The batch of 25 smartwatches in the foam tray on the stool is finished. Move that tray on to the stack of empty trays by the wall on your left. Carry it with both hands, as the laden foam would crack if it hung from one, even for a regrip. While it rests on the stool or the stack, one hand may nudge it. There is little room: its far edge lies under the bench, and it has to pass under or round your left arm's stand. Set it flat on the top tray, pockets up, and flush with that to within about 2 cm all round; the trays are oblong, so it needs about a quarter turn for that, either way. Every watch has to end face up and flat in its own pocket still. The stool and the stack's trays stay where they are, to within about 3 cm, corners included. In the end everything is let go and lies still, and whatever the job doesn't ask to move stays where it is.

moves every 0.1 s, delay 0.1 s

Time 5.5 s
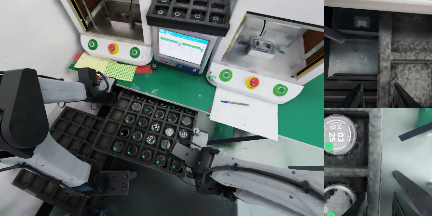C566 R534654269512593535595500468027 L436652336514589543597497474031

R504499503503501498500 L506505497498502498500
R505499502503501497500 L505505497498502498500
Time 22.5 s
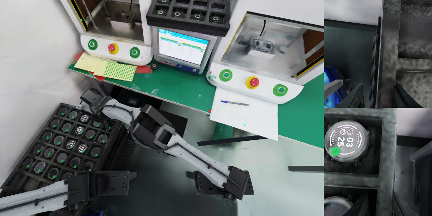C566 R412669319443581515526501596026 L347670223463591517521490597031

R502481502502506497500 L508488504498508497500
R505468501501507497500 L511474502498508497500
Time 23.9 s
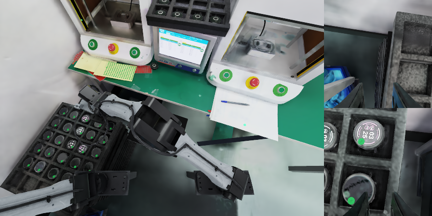C566 R418658314445583510524504597025 L349651218458590514519494598031

R500469514506509500500 L521508512501509492500
R501481511505507499500 L514504509501508495500
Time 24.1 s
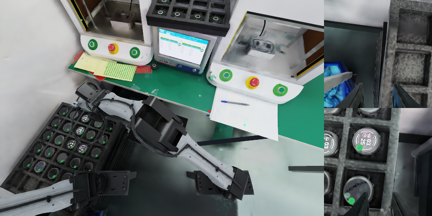C566 R417651315444582514527501596025 L352652219462591515522493597031

R503496507503505498500 L508502507501506497500
R504506504501503497500 L505501504501503498500
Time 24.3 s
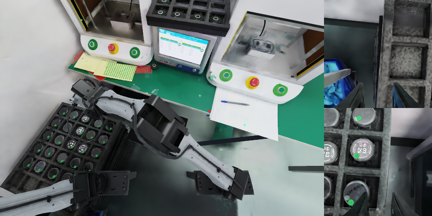C566 R417649317445582518530499595025 L354652220465592517526492596031

R503507502 L502501503
R501506501
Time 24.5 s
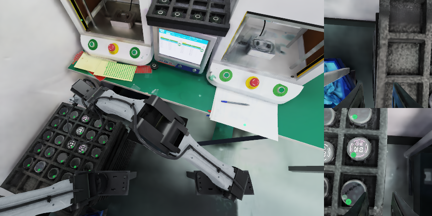C566 R418649317446582519531499595025 L355653220466592517527492596031

R499504501
R498504500
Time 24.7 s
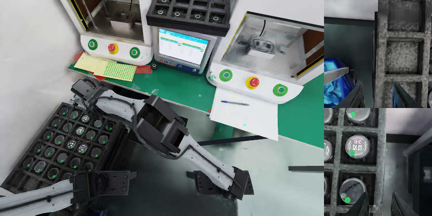C566 R418649317447582519532498595025 L355653220466592518527491596031

R499506500
R501508499
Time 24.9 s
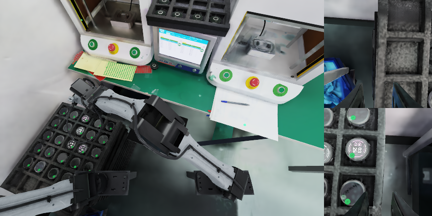C566 R417648317446582520532498595025 L355653220466592518527491596031

R501508499
R501508499
R501508499
R501507499
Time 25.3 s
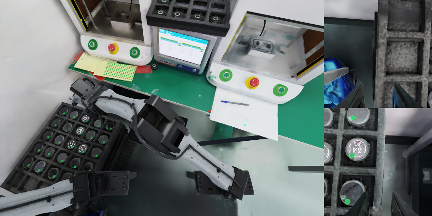C566 R417649317446582520532498595025 L355653220466592518527491596031

R500505499
R500502499
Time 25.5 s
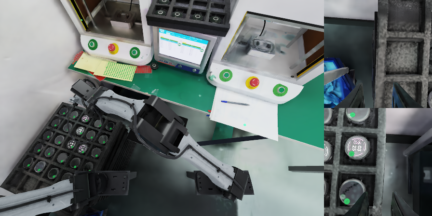C566 R418650317447583519532498595025 L355653220466592518526491596031

hold
hold
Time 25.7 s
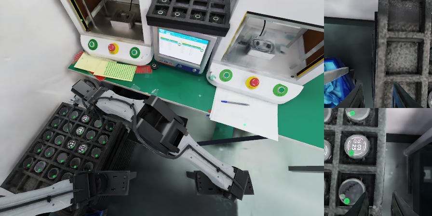C566 R418650317447582519531499595025 L355653220466592518526491596031

hold
hold
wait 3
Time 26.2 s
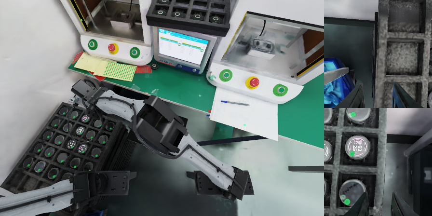C566 R417650317446582519531499595025 L354653220466592518526491596031

hold
hold
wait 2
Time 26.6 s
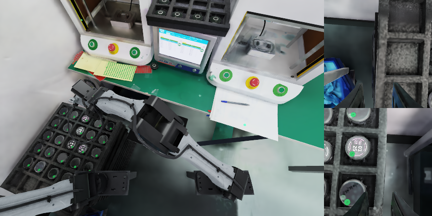C566 R418650317447582519531499595025 L354653220466592518526491596031

hold
hold
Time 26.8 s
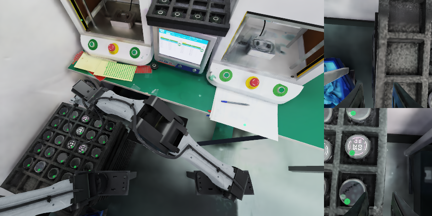C566 R418650317447583519531499595025 L354653220466592518526491596031

done
